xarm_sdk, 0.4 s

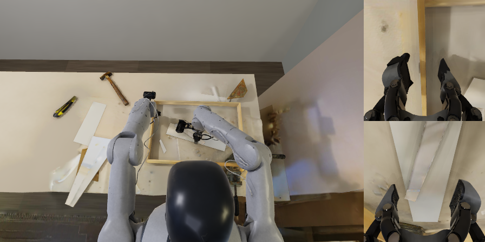R 507 -46 22, 1 2 -100, 96 -28 0, 90. L 638 220 31, 37 -1 -93, -3 -100 0, 44. Camera 40 21 1161, 44 2 -90, 3 -100 -1
right.set_servo_cartesian([507.1, -46.2, 21.9, 179.8, -1.5, 73.9])
right.set_gripper_position(633)
left.set_servo_cartesian([637.8, 219.7, 31.3, 179.9, -22.0, -1.6])
left.set_gripper_position(308)

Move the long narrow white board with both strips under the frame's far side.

right.set_servo_cartesian([489.4, -110.5, 32.6, 179.8, -1.3, 73.8])
left.set_servo_cartesian([638.3, 220.5, 31.2, 180.0, -22.2, -1.5])
left.set_gripper_position(0)
